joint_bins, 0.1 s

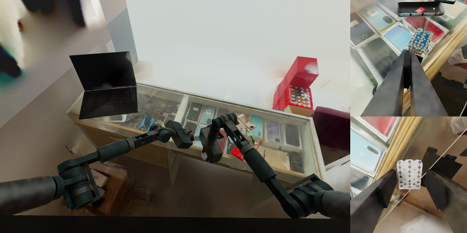R joints -69 95 68 -67 4 88 95, 505 -149 12, 1 0 -100, -95 -30 -1, 44. L joints -118 -105 148 -40 -35 26 24, 612 -70 23, 32 -62 -71, -89 -46 0, 0. Torso joints 364. Base. Camera 108 2 832, 63 2 -78, 1 -100 -1

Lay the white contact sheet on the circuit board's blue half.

128 128 128 128 128 128 128 125 128 128 128 127 129 128 127 0 128 128 128 128
